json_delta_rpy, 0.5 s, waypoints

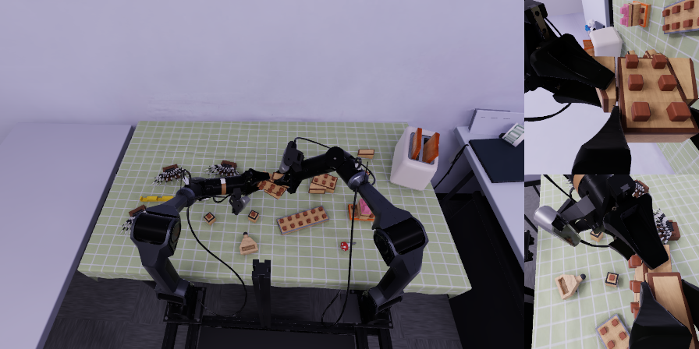R 338 -3 234, 18 72 -67, 97 -23 2, 31. L 345 51 196, 31 -91 -26, 8 30 -95, 63. Camera -195 18 1016, 57 4 -82, 3 -100 -2

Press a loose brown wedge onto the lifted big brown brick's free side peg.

{"right": {"position": {"x": -4.3, "y": -0.2, "z": -21.6}, "rotation": {"roll": -1.6, "pitch": 2.9, "yaw": 0.6}, "grip": 0.00}, "left": {"position": {"x": -2.6, "y": -6.0, "z": 25.2}, "rotation": {"roll": -3.7, "pitch": -2.4, "yaw": -1.3}, "grip": 0.23}}
